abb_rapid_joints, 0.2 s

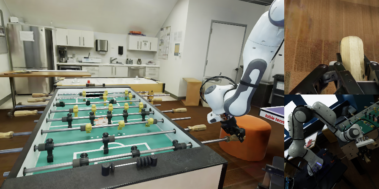R joints -31 42 -6 -117 -55 137 -52, 350 -402 67, -43 -44 -79, -84 50 19, 35. Camera 257 596 500, 60 -76 -25, -78 -63 6
MoveAbsJ [-31.4,41.6,-6.1,-117.1,-54.9,136.8,-51.8], vmax, fine, tool0;
g_MoveTo 35.0;

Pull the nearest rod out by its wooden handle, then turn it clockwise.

MoveAbsJ [-32.7,48.1,-2.6,-105.1,-45.3,119.7,-68.9], vmax, fine, tool0;
g_MoveTo 0.3;
